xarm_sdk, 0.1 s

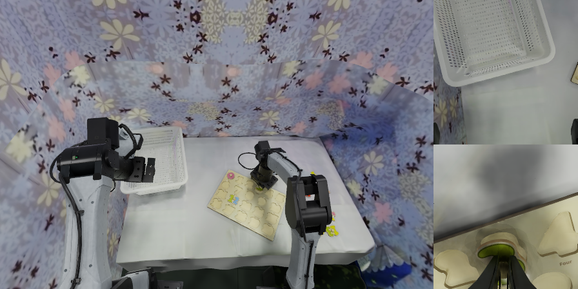R 419 -173 39, 9 -7 -99, -70 -71 -1, 9. L 274 275 326, 49 0 -87, 1 -100 1, 98. Camera -54 32 845, 66 1 -75, 5 -100 3
right.set_servo_cartesian([419.1, -173.5, 38.7, -179.2, -6.5, -44.7])
right.set_gripper_position(77)
left.set_servo_cartesian([274.4, 275.4, 325.7, 179.2, -29.6, 1.2])
left.set_gripper_position(850)

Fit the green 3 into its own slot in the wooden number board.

right.set_servo_cartesian([416.6, -173.3, 22.8, -180.8, -5.3, -44.5])
right.set_gripper_position(0)
left.set_servo_cartesian([274.4, 275.3, 325.8, 179.2, -29.6, 1.2])
